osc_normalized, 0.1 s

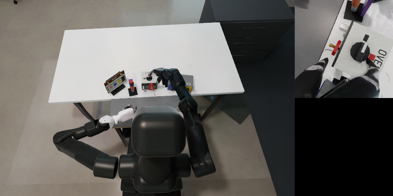R 610 -25 115, -15 34 -93, 91 42 1, 78, tips 0 78 171, 1 168 178, -12 94 122, -29 102 125, -46 106 121. L 388 129 134, 92 -12 -37, -15 -99 -6, 43, tips -3 100 159, -3 166 162, 11 110 106, 31 106 108, 49 108 108. Camera -92 20 1174, 46 0 -89, -2 -100 -1

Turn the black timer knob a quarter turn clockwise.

[-0.018, 0.003, -0.002, 0.000, 0.000, 0.000, -0.79, 0.000, 0.000, 0.000, 0.000, 0.000, 0.000, 0.000, 0.000, 0.000, 0.000, 0.000, 0.000, 0.000, 0.000, 0.000, 0.000, 0.000, 0.000, 0.000, 0.000, 0.000, -0.07, 0.000, 0.000, 0.000, 0.000, 0.000, 0.000, 0.000, 0.000, 0.000, 0.000, 0.000, 0.000, 0.000, 0.000, 0.000]
